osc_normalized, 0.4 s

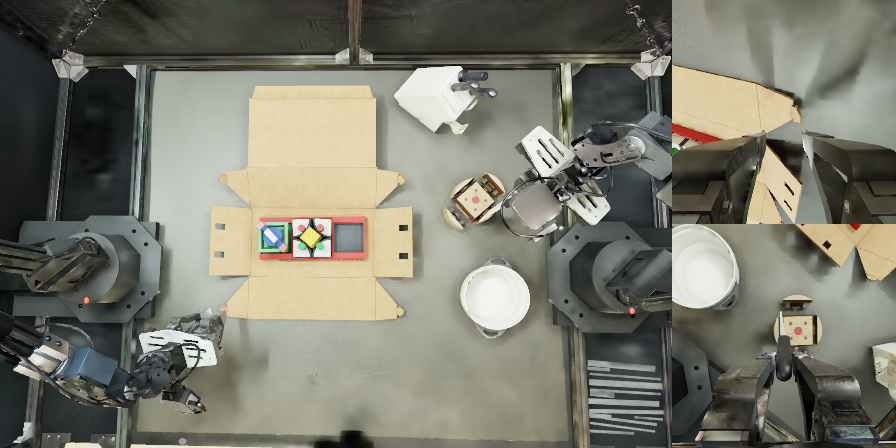R 125 -269 165, -15 27 -95, 77 64 6, 13. L -84 250 54, 37 -31 -87, -2 94 -35, 27. Camera 4 4 860, 10 3 -99, 2 -100 -3

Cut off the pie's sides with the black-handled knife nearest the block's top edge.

[-0.002, -0.003, -0.047, -0.020, 0.017, 0.001, 1.00, 0.000, 0.000, 0.000, 0.000, 0.000, 0.000, 0.14]
